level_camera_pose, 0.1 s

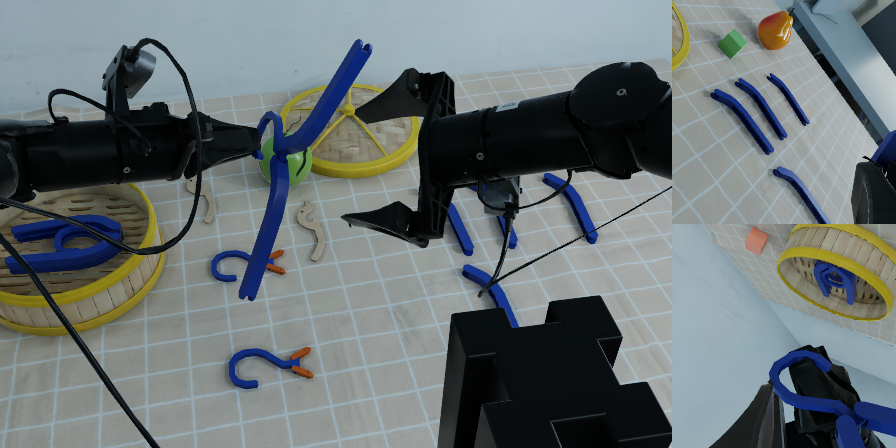R 27 401 473, -80 49 35, -12 44 -89, 98. L -90 416 530, 84 27 47, 51 -70 -51, 6. Camera 647, 0 71 71, 100 0 0
R507600368420549535488544411098 L478604383584527547551430449006

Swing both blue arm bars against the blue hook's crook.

R507601370421549537487546412099 L478618382573544553555416495000
